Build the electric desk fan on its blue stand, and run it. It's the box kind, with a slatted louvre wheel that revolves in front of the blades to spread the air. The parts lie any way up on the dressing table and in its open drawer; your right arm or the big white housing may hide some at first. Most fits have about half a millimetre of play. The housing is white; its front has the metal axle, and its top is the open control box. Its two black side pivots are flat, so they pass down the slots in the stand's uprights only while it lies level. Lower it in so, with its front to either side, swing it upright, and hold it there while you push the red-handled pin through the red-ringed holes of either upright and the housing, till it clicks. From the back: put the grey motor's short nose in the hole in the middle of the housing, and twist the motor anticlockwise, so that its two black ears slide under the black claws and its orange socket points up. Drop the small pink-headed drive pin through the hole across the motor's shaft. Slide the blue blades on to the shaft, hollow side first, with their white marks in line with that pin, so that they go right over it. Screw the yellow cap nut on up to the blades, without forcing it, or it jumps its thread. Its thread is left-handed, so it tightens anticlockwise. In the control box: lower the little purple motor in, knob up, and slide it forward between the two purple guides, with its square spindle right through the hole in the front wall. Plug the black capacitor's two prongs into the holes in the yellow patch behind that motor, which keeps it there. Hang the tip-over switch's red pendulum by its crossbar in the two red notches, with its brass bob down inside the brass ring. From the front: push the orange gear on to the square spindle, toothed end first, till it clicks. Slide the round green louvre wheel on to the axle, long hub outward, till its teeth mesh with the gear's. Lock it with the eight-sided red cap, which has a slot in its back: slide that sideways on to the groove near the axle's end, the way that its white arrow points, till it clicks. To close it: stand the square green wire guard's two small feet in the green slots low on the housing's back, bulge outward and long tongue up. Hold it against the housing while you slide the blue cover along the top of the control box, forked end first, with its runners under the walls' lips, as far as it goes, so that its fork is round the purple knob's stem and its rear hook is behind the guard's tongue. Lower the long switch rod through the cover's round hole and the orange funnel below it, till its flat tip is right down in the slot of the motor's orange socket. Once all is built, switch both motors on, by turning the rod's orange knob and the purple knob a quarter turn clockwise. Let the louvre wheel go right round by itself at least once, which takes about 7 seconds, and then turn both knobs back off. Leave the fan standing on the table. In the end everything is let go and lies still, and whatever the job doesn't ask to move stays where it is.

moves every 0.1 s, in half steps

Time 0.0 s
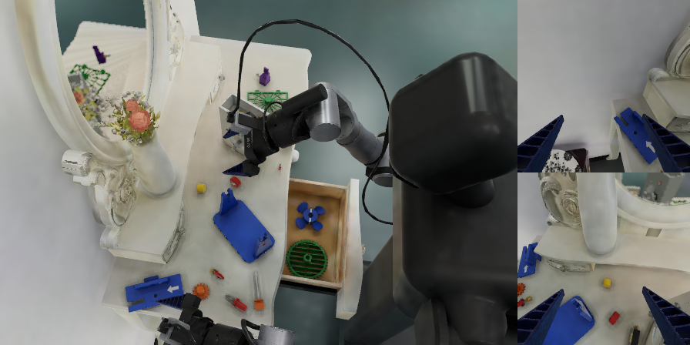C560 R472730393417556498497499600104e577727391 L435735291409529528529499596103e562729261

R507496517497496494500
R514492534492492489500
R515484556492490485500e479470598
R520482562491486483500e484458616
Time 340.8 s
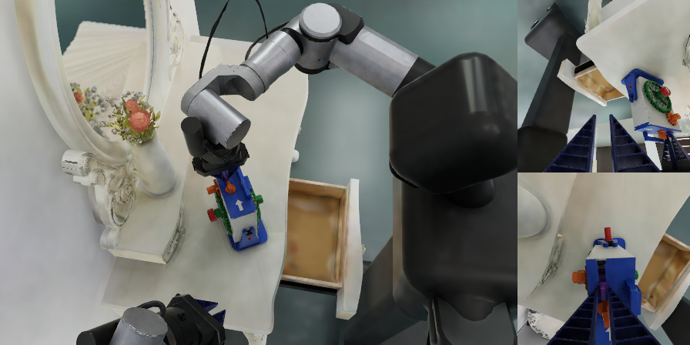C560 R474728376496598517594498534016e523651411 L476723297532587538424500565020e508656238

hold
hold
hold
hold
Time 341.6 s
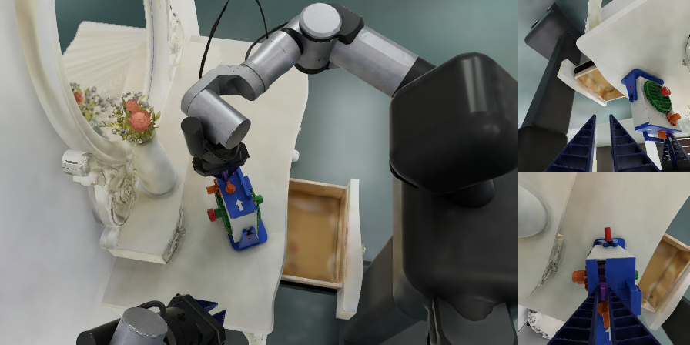C560 R474728376496598517594498534016e523651411 L476723297532587538424500565020e508656238

hold
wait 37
R500500500500500500485
R500500500500500500485
hold
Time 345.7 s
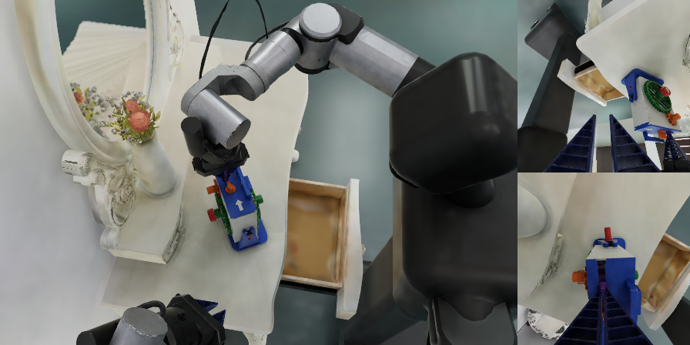C560 R474728376496598517594498534005e523651411 L476723297532587538424500565020e508656238

hold
hold
hold
hold
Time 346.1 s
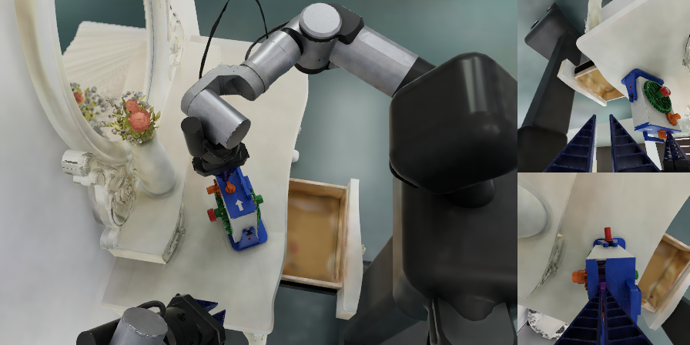C560 R474728376496598517594498534005e523651411 L476723297532587538424500565020e508656238

hold
hold
hold
R500502500500484500496
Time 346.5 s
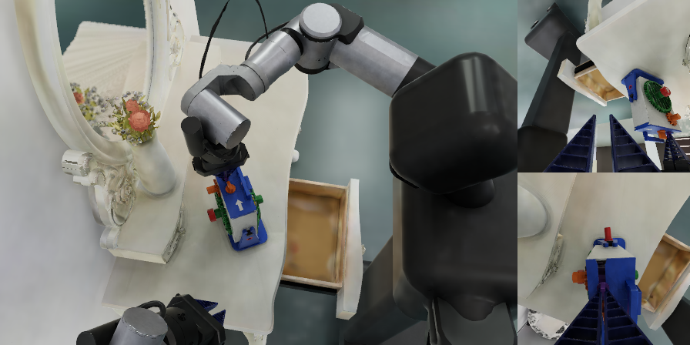C560 R474728376496598517593498537005e523651411 L476723297532587538424500565020e508656238

R498502500500468500496
R500500500500466500496
R500500500500466500496
R500502500500466498496
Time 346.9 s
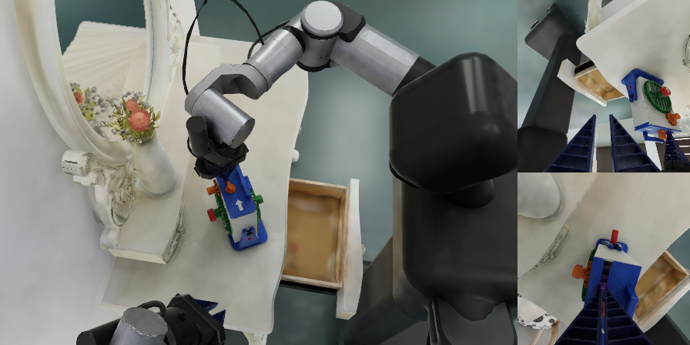C560 R474728376492598515580497560005e524651412 L476723297532587538424500565020e508656238

R500502500500466498496
R500500500500466500496
R500500498500464500496
R500502498500464498496
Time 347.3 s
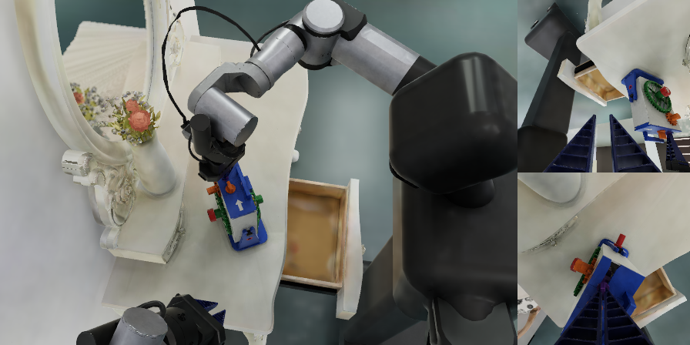C560 R474728376489599513561497579005e525651414 L476723297532587538424500565020e508656238

R500502500500466498496
R500502500498466500496
R500502500498466500496
R500500498500466498496
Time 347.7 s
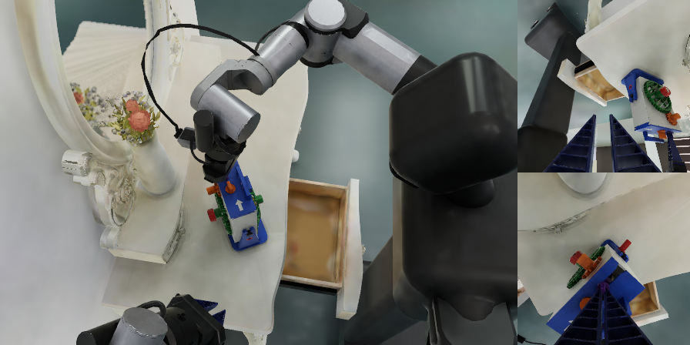C560 R474728376487599509538497592005e526651416 L476723297532587538424500565020e508656238

R500500498500466498496
R500502500500466500496
R502502500500466500496
R502502498500466498496e503514508
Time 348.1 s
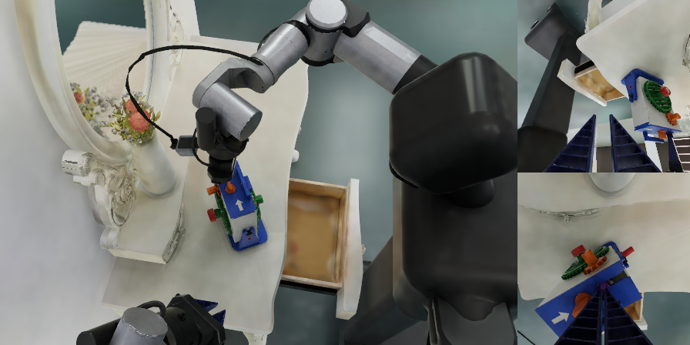C560 R474728376485599505512497599005e526652417 L476723297532587538424500565020e508656238

R500502500500466498496e503516508
R500502500500466498496
R502502500500466498496
R502502500500466500496
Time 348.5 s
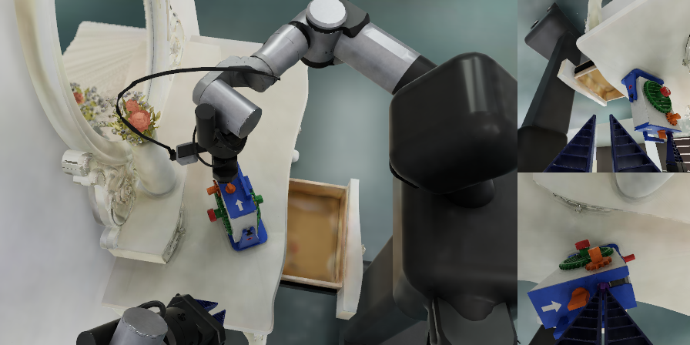C560 R474728375485599501485497599005e527653418 L476723297532587538424500565020e508656238

R500500500500466500496
R500500500500466498496
R500502500500466498496
R500502500500482500496
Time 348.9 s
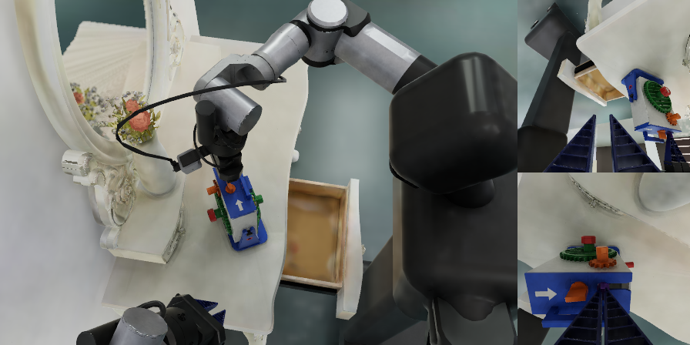C560 R474728375486599497461497592005e527654419 L476723297532587538424500565020e508656238

hold
hold
hold
R500502500500500500514
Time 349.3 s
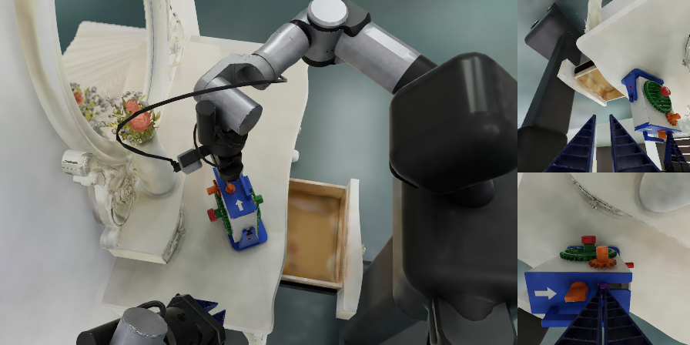C560 R474728375486599497461497592007e527654419 L476723297532587538424500565020e508656238

R500500500500500500512
R500500500500500500508
hold
hold
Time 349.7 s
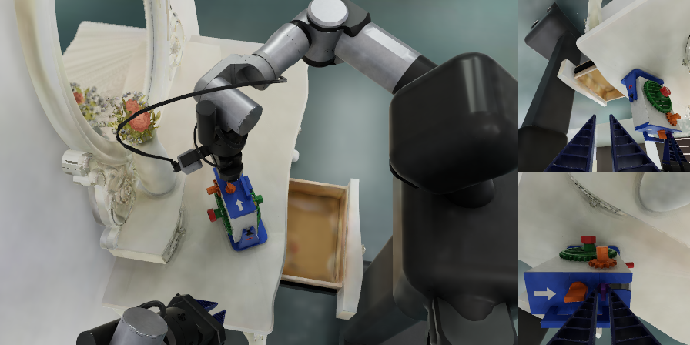C560 R474729375486599497461497592016e527654419 L476723297532587538424500565020e508656238

hold
R500484500500506500500
R500468498498510500500
R498468498498522498500
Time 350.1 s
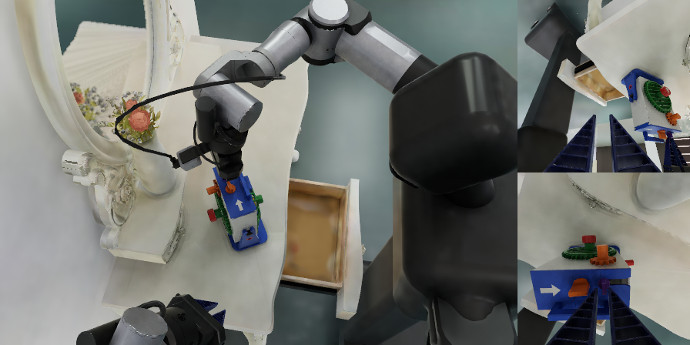C560 R475725375487599498467498594016e528652419 L476723297532587538424500565020e508656238

R498480500498532498500
R499488496500536498500
R499488496500536498500
R501490494497536496500
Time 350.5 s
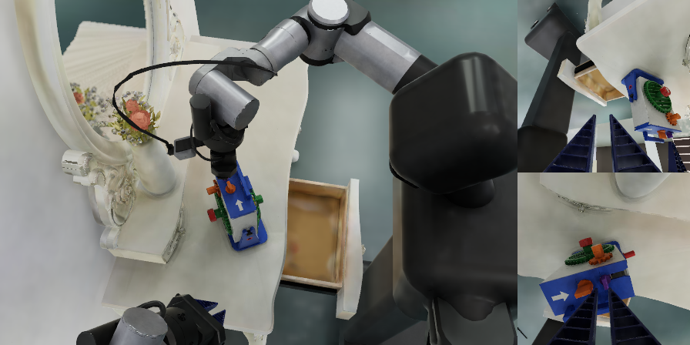C560 R475723375488599500493499600016e527651417 L476723297532587538424500565020e508656238

R503494493497538496500
R503496491500536498500
R503498491500536498500
R505498491499536496500
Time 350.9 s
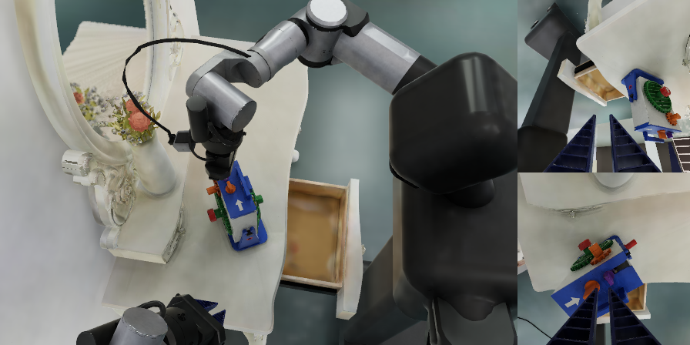C560 R475722373490600502522500598016e526651415 L476723297532587538424500565020e508656238

R505498493499536496500
R503498493498536498500
R503498493498536498500
R503498491499536496500
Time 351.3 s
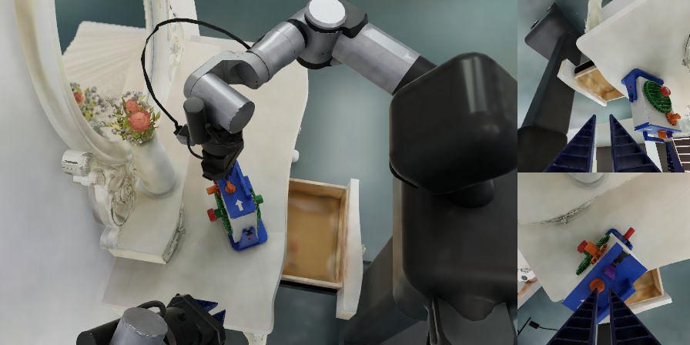C560 R476722372493600503548500588016e525650414 L476723297532587538424500565020e508656238

R504498489499536496500
R505498491498538498500
R505498493498538498500
R503500491499536496500
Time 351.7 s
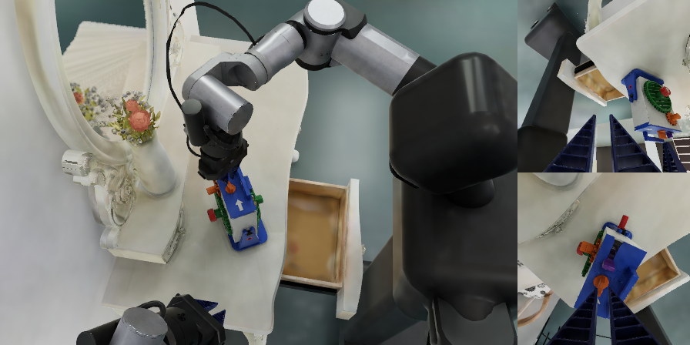C560 R477722370497600504571500570016e524650413 L476723297532587538424500565020e508656238

R503500491499536496500
R503502493498536498500
R503504495498536498500
R504508497499536496500
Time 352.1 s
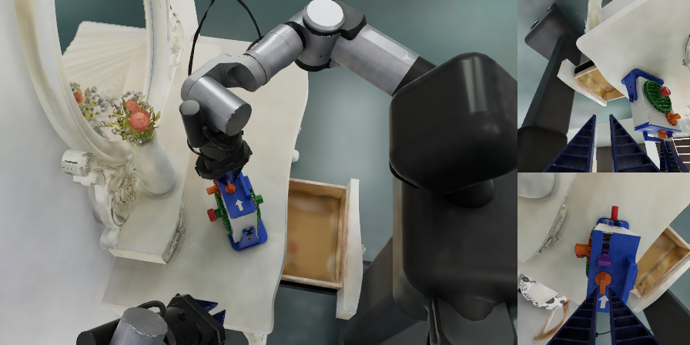C560 R478723369499600503588499548016e524651413 L476723297532587538424500565020e508656238

R502510498499536496500
R500512498498522498500
R500514500498506498500
R502514502
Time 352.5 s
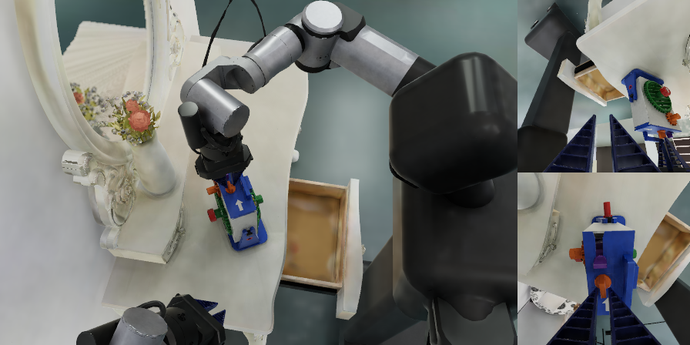C560 R478726369501600502593498536016e524652413 L476723297532587538424500565020e508656238

R500514500500502500500
R500512500
R502512500500502500500
R500510500
